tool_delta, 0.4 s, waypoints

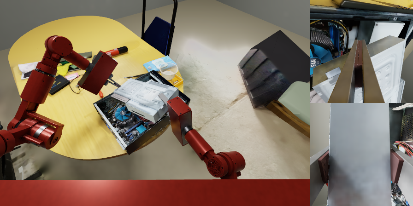R 35 467 360, -41 25 88, 20 96 -18, 46. L -157 518 481, 55 82 15, 55 -49 67, 0. Base. Head 0 53. Camera 655, 0 80 60, 100 -1 0

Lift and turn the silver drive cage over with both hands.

R500500500500500500454 L500500500500500500500 B506491487 E500499
